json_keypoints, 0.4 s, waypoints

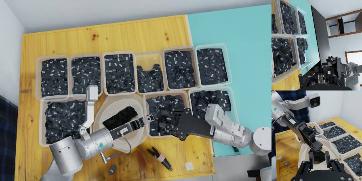R 385 -153 213, 41 88 -23, 90 -42 -4, 28. L 401 -110 207, 32 -90 -29, -12 -34 93, 12. Camera 241 -43 1020, 29 -4 -96, -15 -99 0
{"right": {"points": [336.6, -258.7, 240.5, 363.7, -142.5, 213.4, 406.8, -162.8, 211.6]}, "left": {"points": [362.5, -1.4, 241.6, 398.9, -115.1, 221.7, 402.7, -104.3, 192.0]}}

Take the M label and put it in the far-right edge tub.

{"right": {"points": [336.1, -258.1, 240.2, 362.8, -141.8, 212.8, 406.6, -162.3, 211.0]}, "left": {"points": [362.7, -1.7, 243.5, 399.7, -114.1, 220.3, 402.6, -106.4, 198.8]}}
